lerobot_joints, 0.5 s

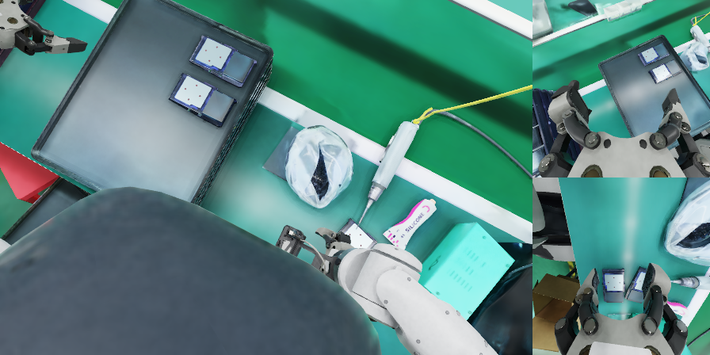R joints -33 -31 8 -130 -39 -20 63, 230 -107 84, -1 33 -94, 100 6 1, 78. L joints 101 -53 -144 -119 11 -33 -80, 356 444 320, 74 -33 -59, -40 -92 1, 121. Camera 192 -13 933, 15 8 -99, 49 -87 0
{"right_j1.pos": -33.0, "right_j2.pos": -30.8, "right_j3.pos": 7.5, "right_j4.pos": -129.7, "right_j5.pos": -38.8, "right_j6.pos": -20.2, "right_j7.pos": 63.4, "right_grip.pos": 64, "left_j1.pos": 101.3, "left_j2.pos": -52.9, "left_j3.pos": -143.7, "left_j4.pos": -119.4, "left_j5.pos": 10.6, "left_j6.pos": -32.9, "left_j7.pos": -80.1, "left_grip.pos": 100}

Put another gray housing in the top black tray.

{"right_j1.pos": -38.9, "right_j2.pos": -21.5, "right_j3.pos": 3.7, "right_j4.pos": -128.6, "right_j5.pos": -49.6, "right_j6.pos": -23.3, "right_j7.pos": 53.3, "right_grip.pos": 64, "left_j1.pos": 101.3, "left_j2.pos": -52.9, "left_j3.pos": -143.7, "left_j4.pos": -119.4, "left_j5.pos": 10.6, "left_j6.pos": -32.9, "left_j7.pos": -80.1, "left_grip.pos": 100}
